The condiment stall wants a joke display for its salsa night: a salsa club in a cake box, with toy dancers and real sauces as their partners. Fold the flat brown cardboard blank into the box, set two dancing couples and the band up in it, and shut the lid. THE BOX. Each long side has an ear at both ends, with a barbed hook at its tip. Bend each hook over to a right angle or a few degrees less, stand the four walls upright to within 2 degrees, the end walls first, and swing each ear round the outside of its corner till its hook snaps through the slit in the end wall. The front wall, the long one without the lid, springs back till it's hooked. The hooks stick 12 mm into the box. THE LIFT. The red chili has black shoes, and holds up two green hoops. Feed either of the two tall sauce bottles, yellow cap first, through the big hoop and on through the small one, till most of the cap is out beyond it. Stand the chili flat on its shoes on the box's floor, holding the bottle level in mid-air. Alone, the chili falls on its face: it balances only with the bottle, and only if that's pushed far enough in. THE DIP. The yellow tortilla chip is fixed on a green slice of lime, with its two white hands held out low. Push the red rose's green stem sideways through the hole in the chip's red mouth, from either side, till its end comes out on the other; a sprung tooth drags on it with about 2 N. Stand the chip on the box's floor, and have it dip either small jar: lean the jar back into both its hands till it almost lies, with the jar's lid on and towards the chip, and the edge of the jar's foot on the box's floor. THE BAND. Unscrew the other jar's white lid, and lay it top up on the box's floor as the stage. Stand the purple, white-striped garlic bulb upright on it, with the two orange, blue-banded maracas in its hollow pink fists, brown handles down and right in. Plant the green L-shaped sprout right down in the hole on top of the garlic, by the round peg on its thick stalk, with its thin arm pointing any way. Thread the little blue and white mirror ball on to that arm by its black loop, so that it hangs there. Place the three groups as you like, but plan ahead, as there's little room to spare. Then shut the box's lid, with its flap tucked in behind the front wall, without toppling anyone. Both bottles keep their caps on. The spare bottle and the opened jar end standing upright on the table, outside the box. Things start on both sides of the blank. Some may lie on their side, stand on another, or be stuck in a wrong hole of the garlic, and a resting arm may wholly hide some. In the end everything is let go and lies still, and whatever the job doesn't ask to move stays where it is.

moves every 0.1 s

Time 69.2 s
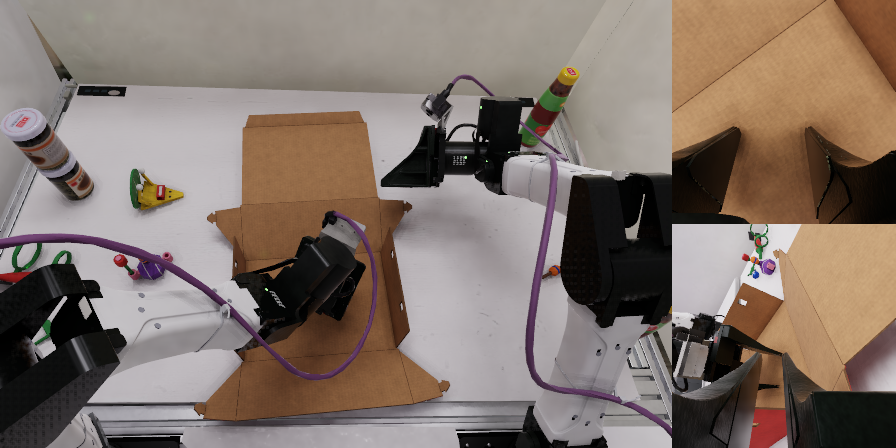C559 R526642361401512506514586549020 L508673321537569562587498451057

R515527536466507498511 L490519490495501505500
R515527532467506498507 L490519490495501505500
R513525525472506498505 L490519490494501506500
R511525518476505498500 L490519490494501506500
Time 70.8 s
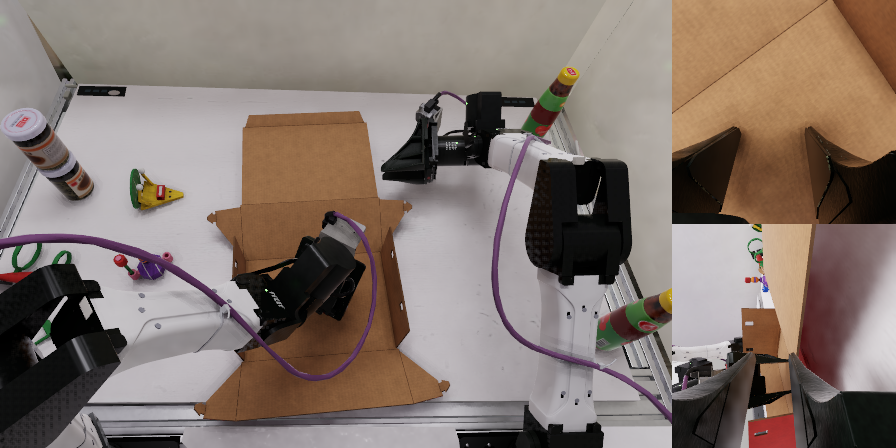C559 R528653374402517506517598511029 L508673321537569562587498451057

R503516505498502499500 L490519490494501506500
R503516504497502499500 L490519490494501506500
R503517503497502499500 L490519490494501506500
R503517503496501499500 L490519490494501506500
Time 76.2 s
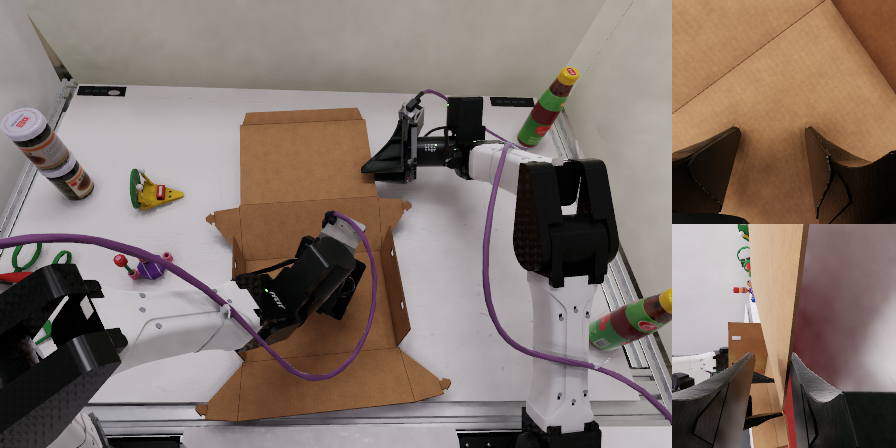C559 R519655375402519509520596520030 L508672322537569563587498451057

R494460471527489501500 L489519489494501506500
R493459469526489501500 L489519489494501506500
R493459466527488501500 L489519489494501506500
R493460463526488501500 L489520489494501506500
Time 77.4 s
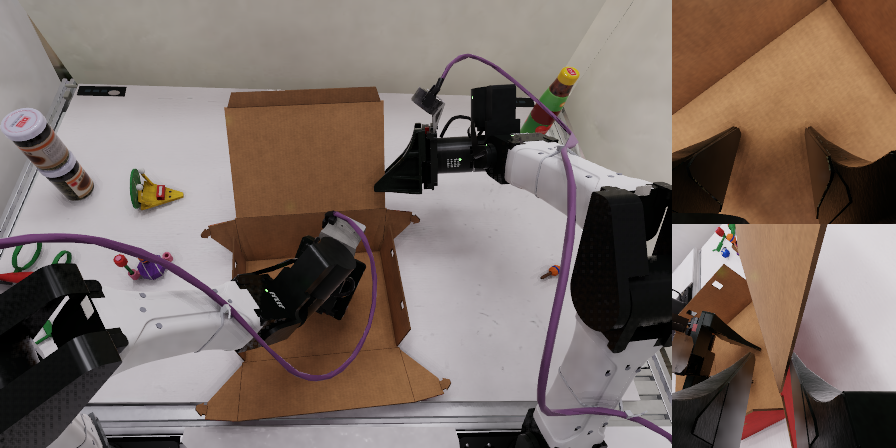C559 R522638354403524507520560577030 L508673322537568563587498451057

R490483462517490501500 L489519489494501506500
R489485465514490501500 L489519489494501506500
R489486467512491502500 L489519489494501506500
R488487468510491502500 L489519488493501506500
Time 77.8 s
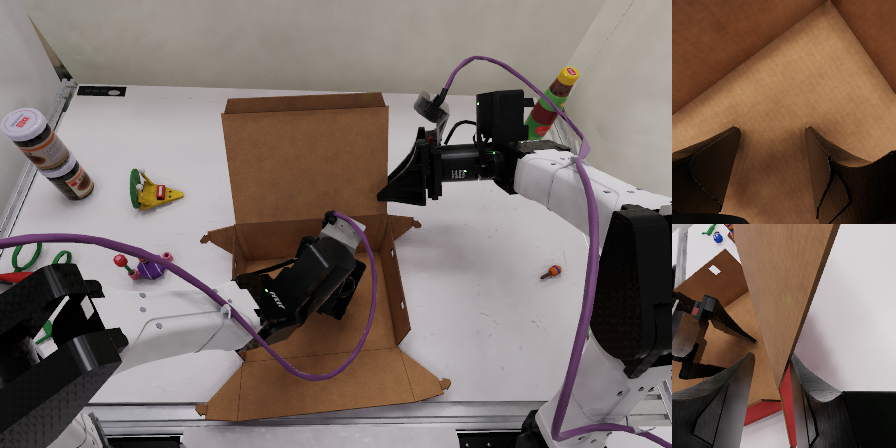C559 R523636349404527508520548586030 L508673322537568563587498451057

R488487468508491502500 L489519489494501506500
R488488470507492503500 L489519489494501506500
R488488469507491503500 L489520488494501506500
R488489468506492503500 L489519488493501506500
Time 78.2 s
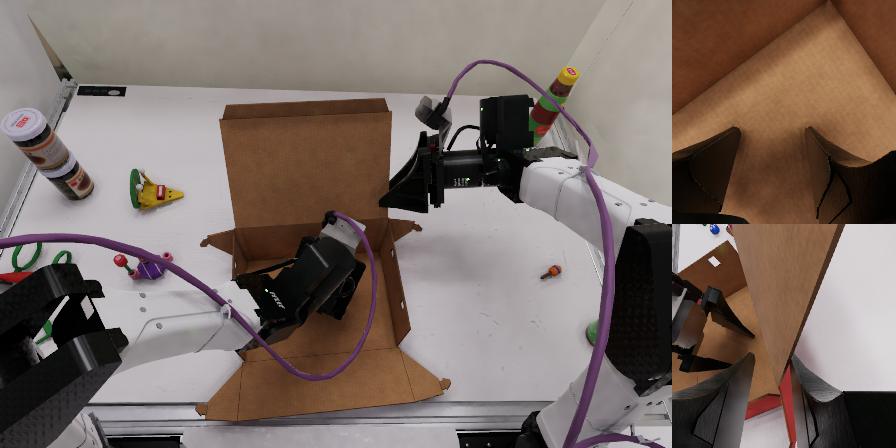C559 R523636346404528509520540589030 L508673322537568563587498451057

R487489473504492503500 L489519489493501506500
R487490475502492504500 L489519489494501506500
R486490478501492504500 L489519489494501506500
R487490478500492505500 L489519489494501506500
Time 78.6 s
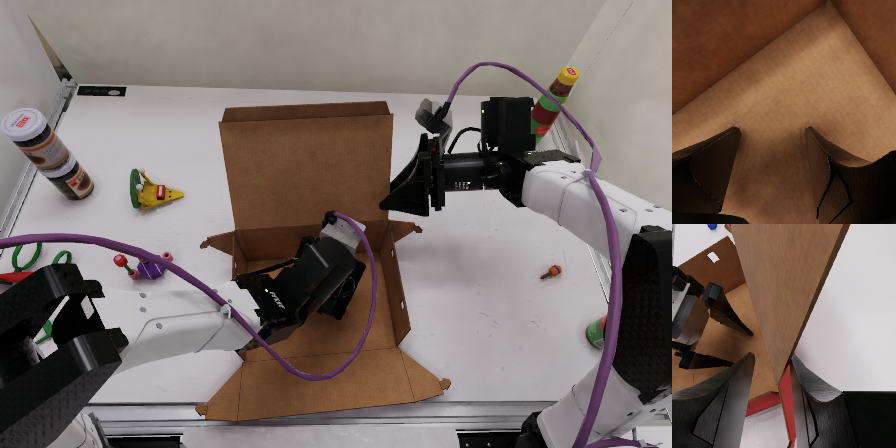C559 R523636345405529509520537591030 L508673322537568563587498451057

R487490478500492505500 L489520488493501506500
R487490478499492505500 L489519488494501506500
R487490478499492505500 L489519488494501506500
R487490478499492505500 L489519489494501506500
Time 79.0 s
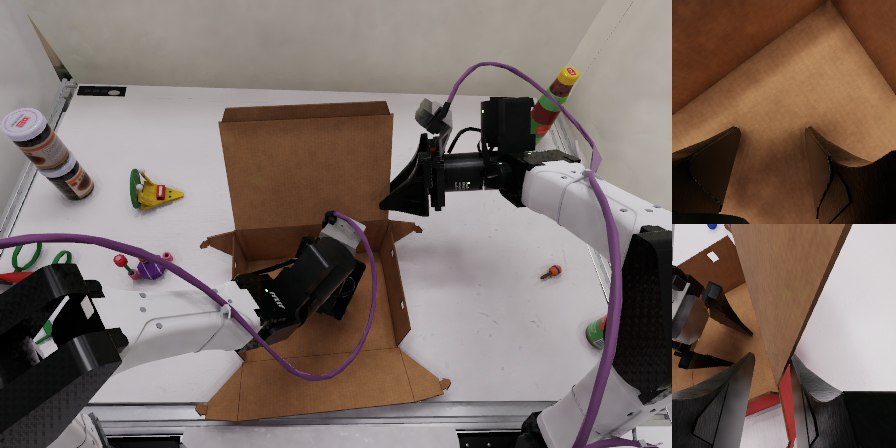C559 R523636345405529509520537591030 L508673322537568563587498451057

R487490478499492505500 L489520489493501506500
R487490478499492505500 L489520488493501506500
R487490478499492505500 L489519489494501506500
R487490477499492505500 L489519489494501506500
R487490477499493505500 L489519489494501506500
R487490478498493505500 L489520488494501506500
R487490478498493505500 L489520488493501506500
R487490478498493505500 L489520489493501506500
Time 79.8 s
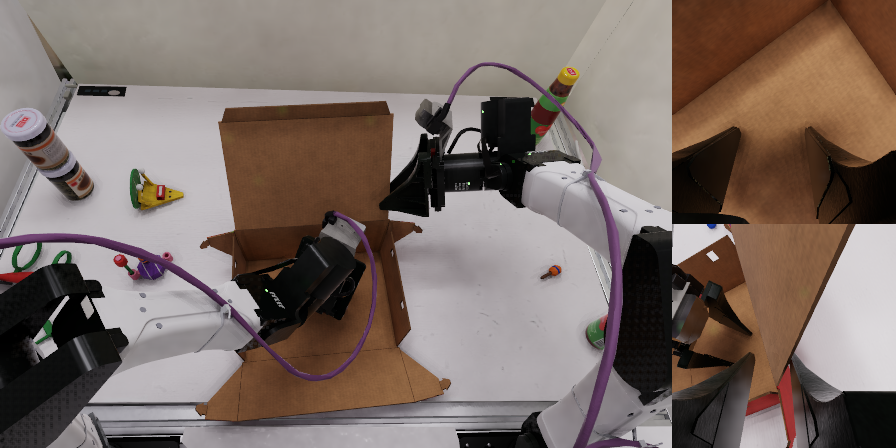C559 R523636345405529509520536591030 L508673322537568563587498451057

R487490478498493505500 L489519489494501506500
R487490478498493505500 L489519489494501506500
R487490478498493505500 L489519489494501506500
R487490478498493505500 L489519488493501506500
R487490479498493505500 L489519488493501506500
R488491483498493504500 L489519488493501506500
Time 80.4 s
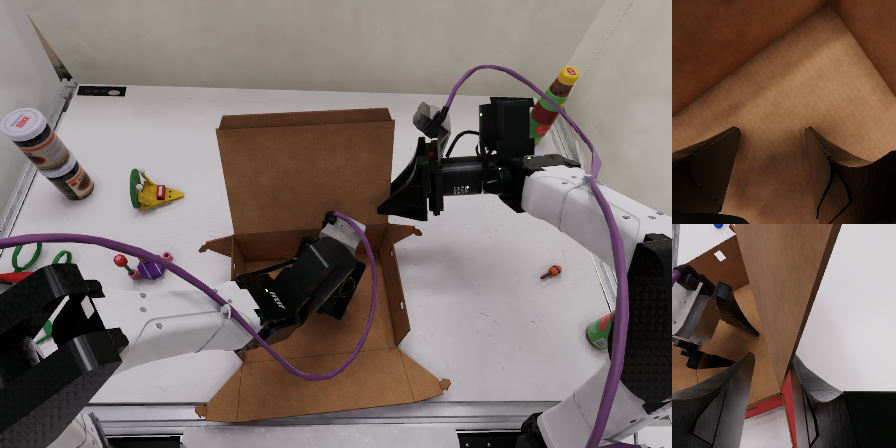C559 R522635343404528508518536591030 L508673322537568563587498451057

R492493488498494504500 L489519488494501506500
R494494490498495504500 L489519489494501506500
R494494490498495504500 L489519489494501506500
R496496494499496503500 L489520488493501506500
R497498498499497503500 L489520488493501506500
R498499501499498502500 L489519488493501506500
R499501505500499501500 L489519488493501506500
R500503508500500501504 L489519488494501506500
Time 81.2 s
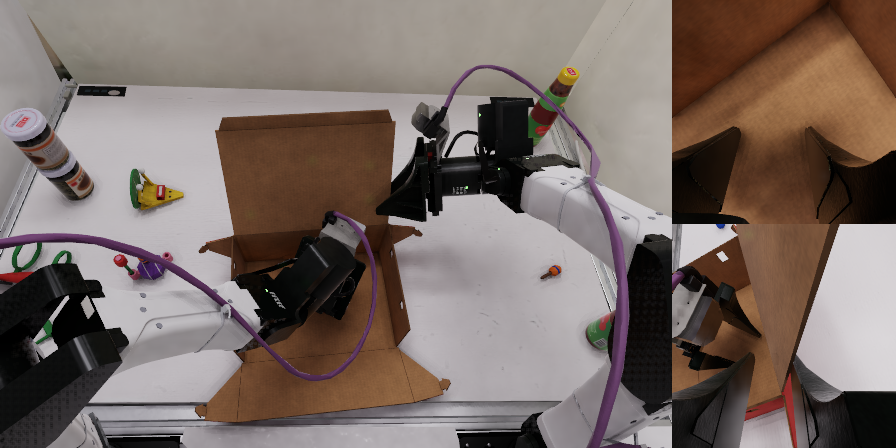C559 R521635342404528507518536592030 L508672322537568563587498451057

R501505512500501500500 L489519489494501506500
R510503510 L489519489494501506500
R520501510 L489520488493501506500
R529499509 L489519488493501506500
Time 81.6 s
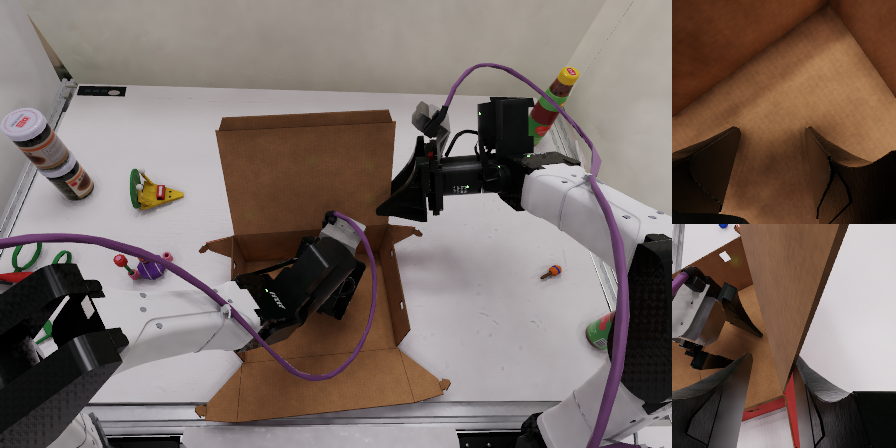C559 R522634342404528506517536592034 L508673322537568563587498451057

R535497506 L489519488493501506500
R536499505 L489520488493501506500
R534502501 L489519488493501506500
R529511501495505495493 L489519488494501506500
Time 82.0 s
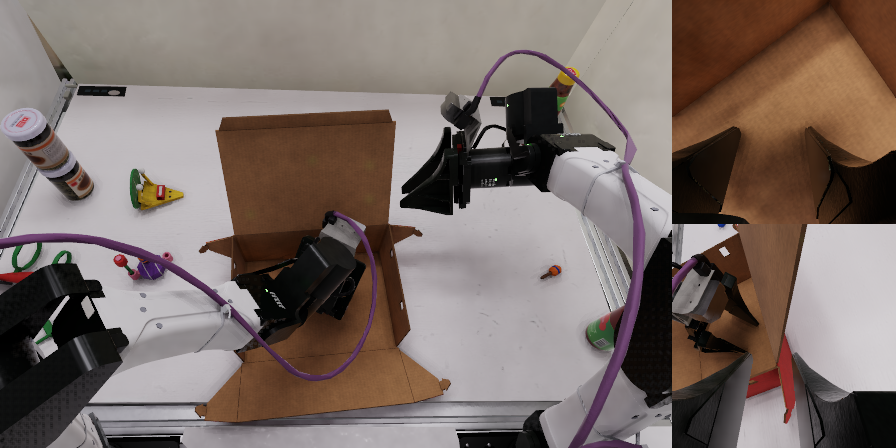C559 R531630343404528508518534592033 L508673322537568563587498451057

R526519502493510491493 L489519489494501506500
R526525503491515486490 L489519489494501506500
R529529504490519482495 L489519488493501506500
R531528507490523479500 L489520488493501506500
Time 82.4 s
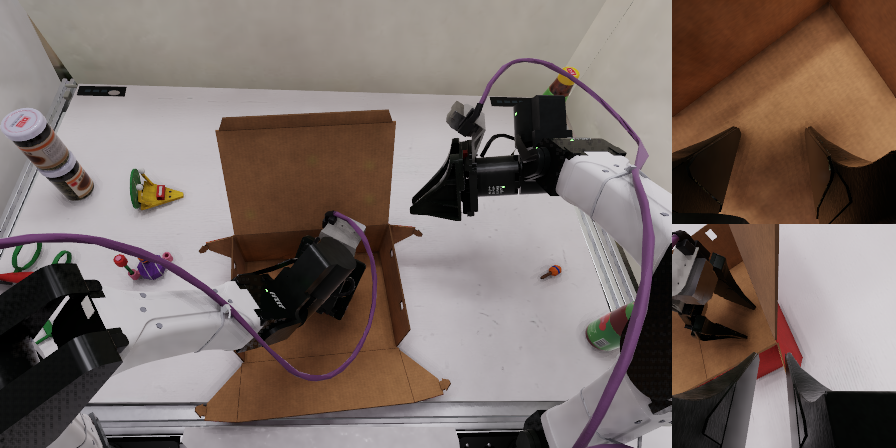C559 R535634342408537514529539588023 L508673322537568563587498451057

R532527510490525478500 L489519488493501506500
R532528512489527478500 L489519488493501506500
R532528512489528478500 L489519489494501506500
R530527512489528479488 L489519489494501506500
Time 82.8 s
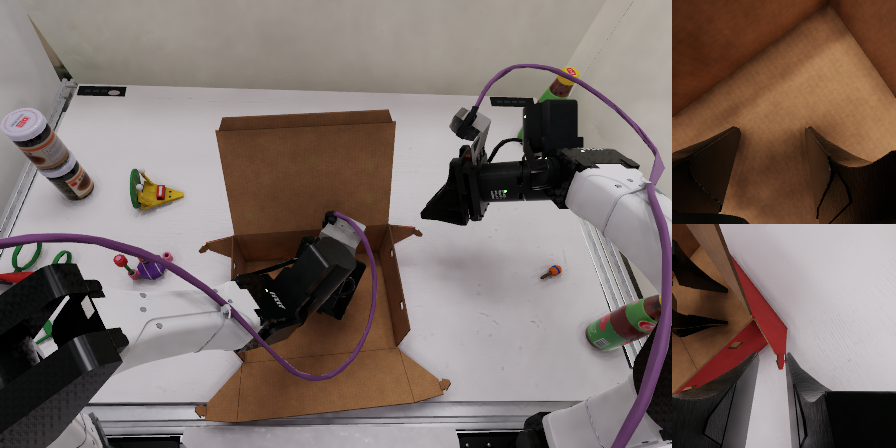C559 R541639343420554527552539576021 L508673322537568563587498451057

R528526511489529479488 L489519489494501506500
R525523510489529480491 L489520488493501506500
R524522510489529481500 L489520488493501506500
R523519510489530481489 L489519488493501506500
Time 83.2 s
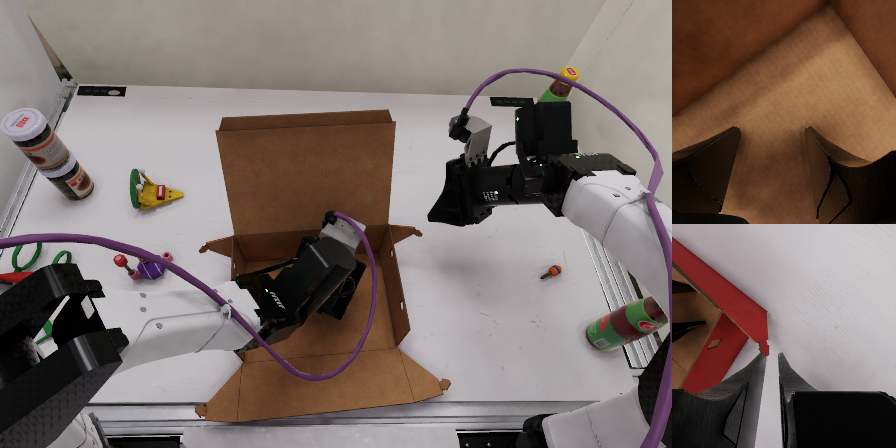C559 R545644344437569536572536559009 L508673322537568563587498451057

R523518509489531482489 L489519488493501506500
R521515508489532482494 L489519489494501506500
R519512507490532483500 L489519489494501506500
R517508507490533483500 L489519489494501506500
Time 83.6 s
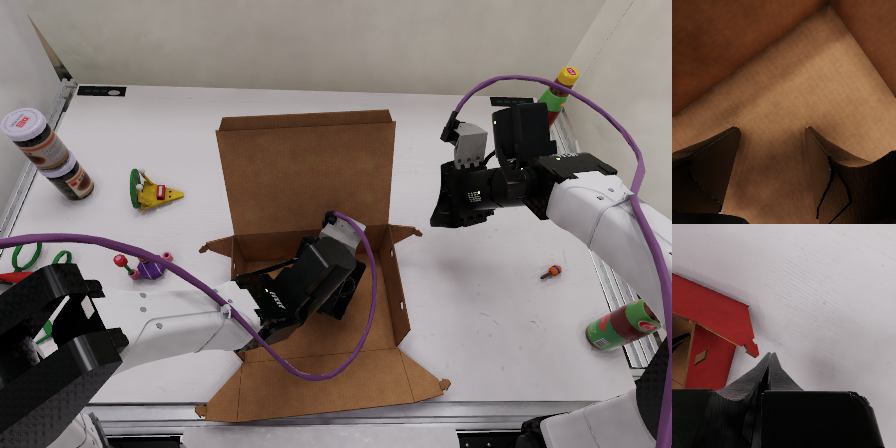C559 R546649343455580539588531537000 L508673322537568563587498451057

R515503508491534484500 L489519488493501506500
R513500509493531486500 L489519488493501506500
R512501508494529488500 L489519488493501506500
R513505507494524490500 L489520488493501506500
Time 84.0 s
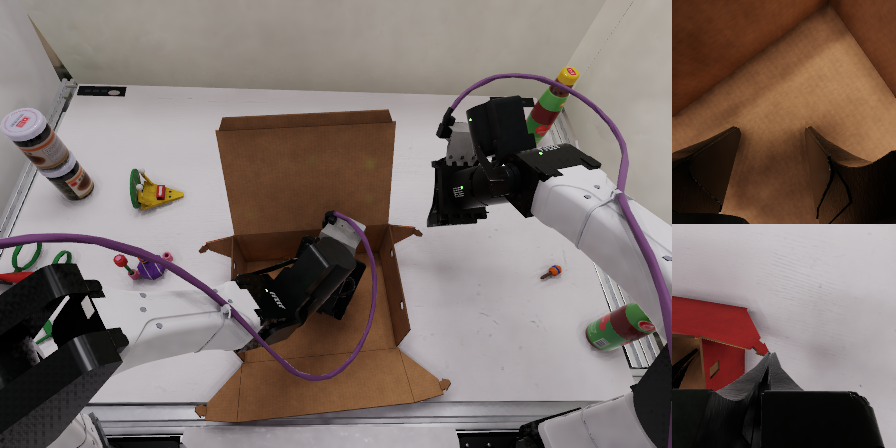C559 R545647343471586541596525515000 L508673322537568563587498451057

R512507505494521492500 L489520489494501506500
R510508505495518494500 L489519489494501506500
R511507506497514494500 L489519489494501506500
R511507508498510494500 L489519488493501506500
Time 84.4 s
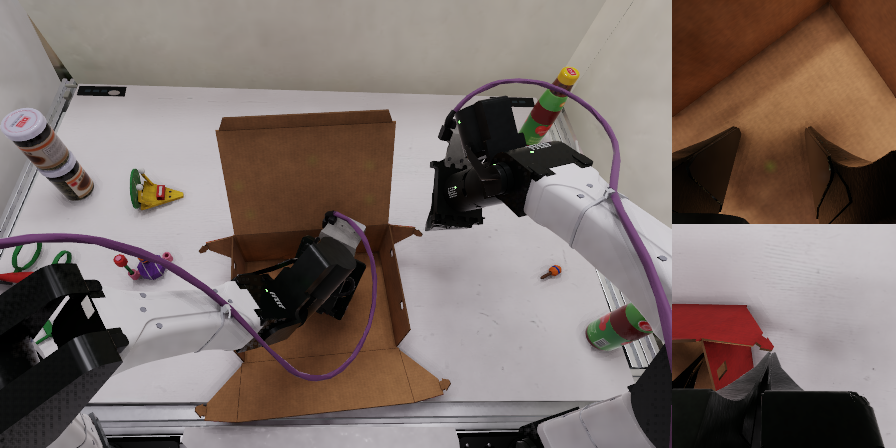C559 R544648341476589539597524503000 L508673322537568563587498451057

R512506510500508494500 L489519488493501506500
R512505511500507494500 L489520488493501506500
R512505512501506494500 L489519488493501506500
R512505512501505494500 L489519489494501506500
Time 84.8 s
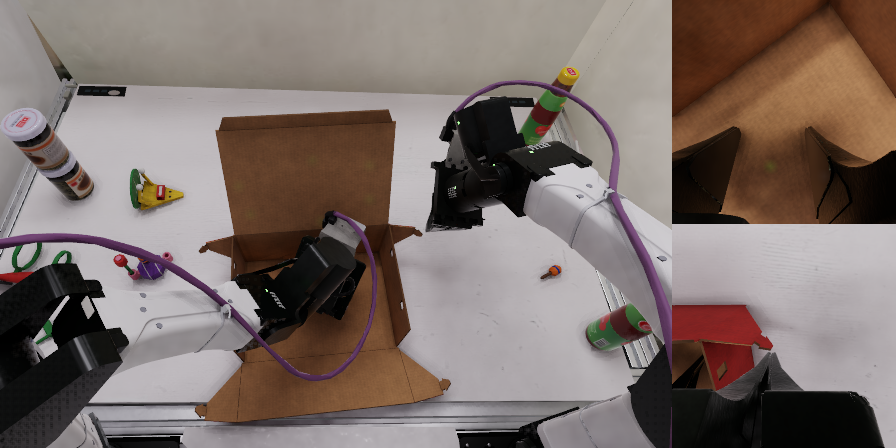C559 R545648341477589539597524501000 L508673322537568563587498451057

R511505512501505494500 L489519489494501506500
R511505512501505494500 L489519489494501506500
R511505512501505494500 L489519488493501506500
R511505512501505494500 L489519488493501506500
R511505512501505494500 L489519488493501506500
R510504510501504495500 L489519489494501506500
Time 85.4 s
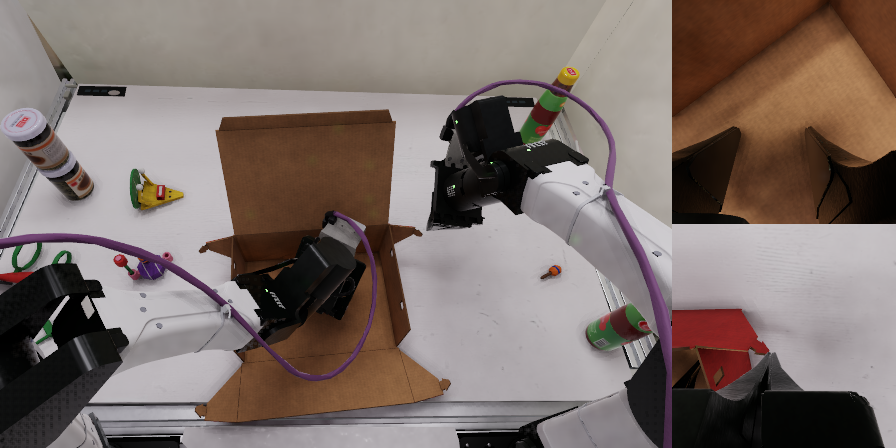C559 R546649342480590539598522499000 L508673322537568563587498451057

R509502508501503496500 L489520489494501506500
R506500505501502498500 L489519488494501506500
R504499504 L489520488493501506500
R503499503 L489519488493501506500
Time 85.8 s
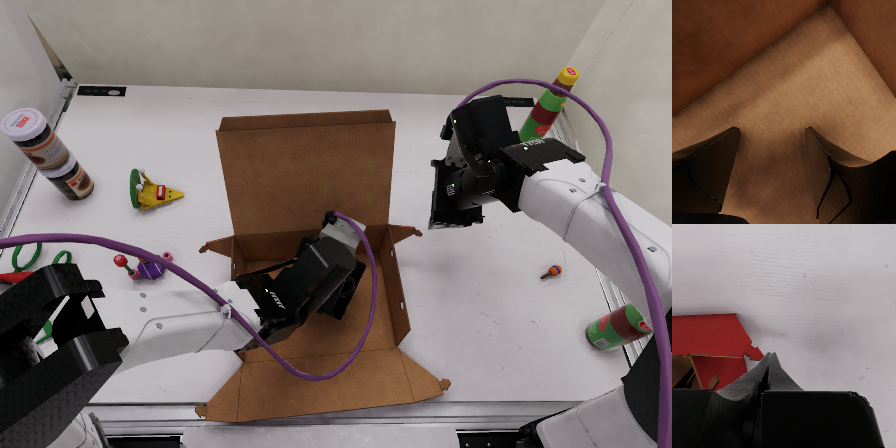C559 R546650343483590540598520498000 L508673322537568563587498451057

R503499503 L489519488493501506500
R503500503 L489519488493501506500
R503500503 L489519489494501506500
R503500502 L489519489494501506500
R502500502 L489519488494501506500
R502500502 L489519488493501506500
R502500502 L489520488493501506500
R503500503 L489519488493501506500
R503500503 L489519488494501506500
R502510502501498499500 L489519489494501506500
R502518501501495499500 L489519488493501506500
R502519501501495500500 L489520488493501506500
R498520496500494499500 L489519488493501506500
R493516493499495500500 L489519489494501506500
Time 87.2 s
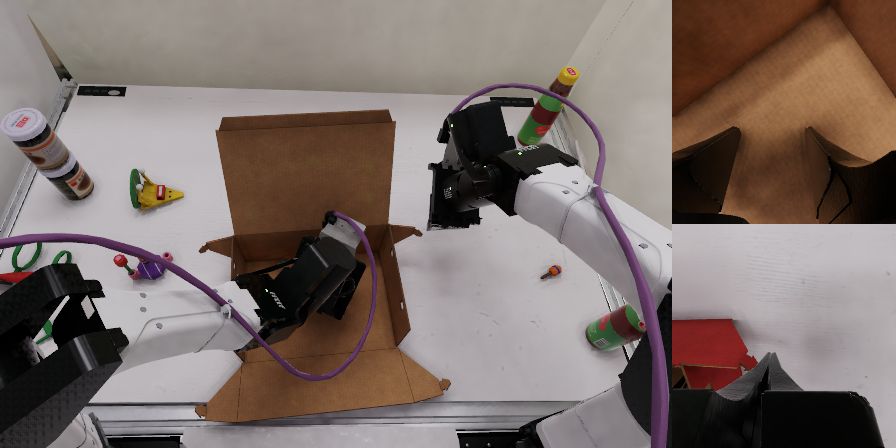C559 R546652344482590541598519500000 L508673322537568563587498451057

R490512492500496500500 L489519489494501506500
R489510491499497500500 L489519489494501506500
R489509490499497500500 L489520488493501506500
R492507491 L489519488493501506500
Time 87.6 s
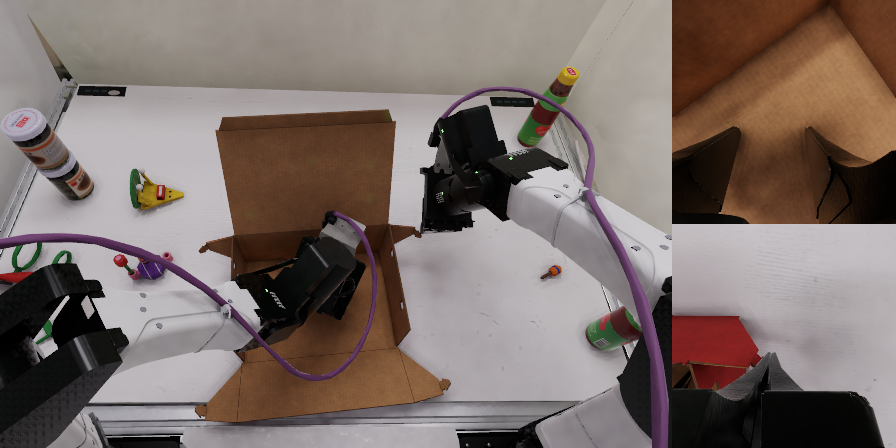C559 R543653343481590540598519503000 L508673322537568563587498451057

R494507491 L489519488493501506500
R494507492 L489519488493501506500
R493507493 L489520488494501506500
R493507494 L489519489494501506500
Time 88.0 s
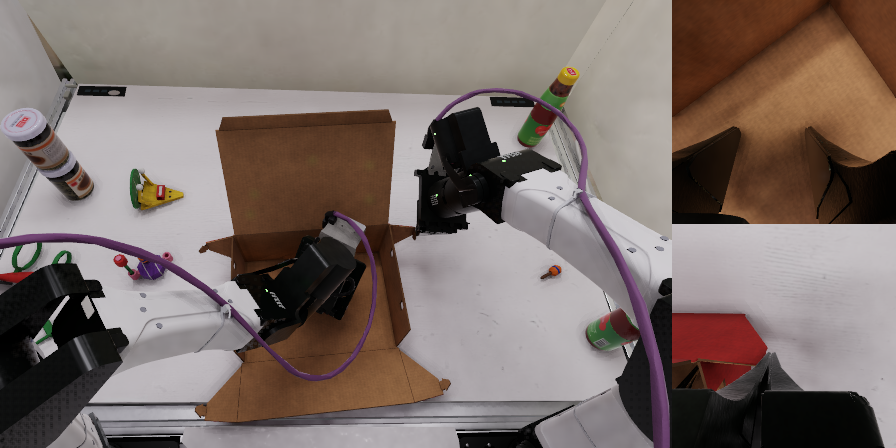C559 R541654342481590540598519503000 L508673322537568563587498451057

R495506495 L489519489494501506500
R497506495 L489519488493501506500
R497506495 L489519488493501506500
R497506495 L489520488493501506500
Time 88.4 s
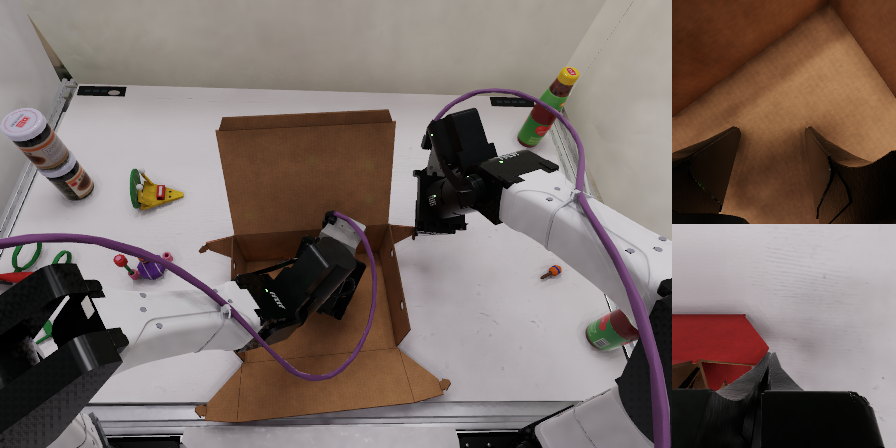C559 R541654342482590540598518503000 L508673322537568563587498451057

R497506495 L489519488493501506500
R497506495 L489519488494501506500
R497506495 L489519489494501506500
R497504497 L489519489494501506500
R498501499 L489519488493501506500
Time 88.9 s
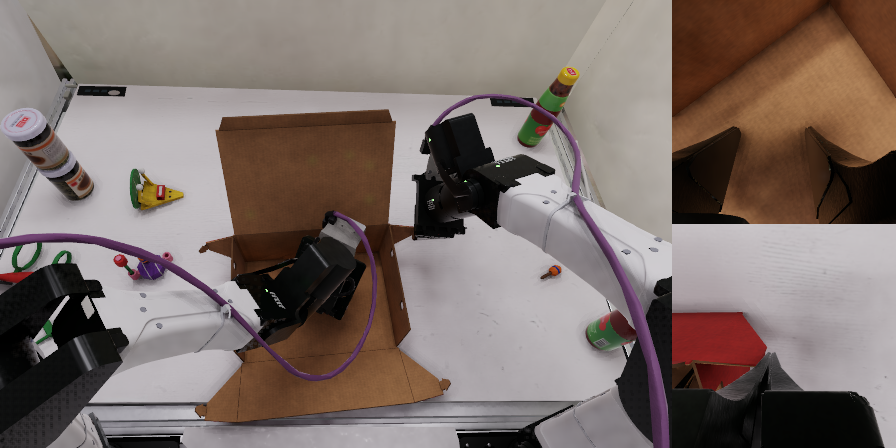C559 R541655341483590539598518502000 L508673322537568563587498451057

R498499500 L489520488493501506500
R498499500 L489519488493501506500
R498499500 L489520488493501506500
R498499500 L489519488494501506500
R498499500 L489519489494501506500
R498500500 L489519489494501506500
L489519488493501506500
L489519488493501506500
R498499500 L489520488493501506500
R498499500 L489519488493501506500
L489519488494501506500
L489519489494501506500
R498499500 L489519489494501506500
L489519488493501506500
L489519488493501506500
L489520488493501506500
R498499500 L489519488493501506500
R498499500 L489519488494501506500
R504499500 L489519489494501506500
R510499500 L489519489494501506500
R510499500 L489519488493501506500
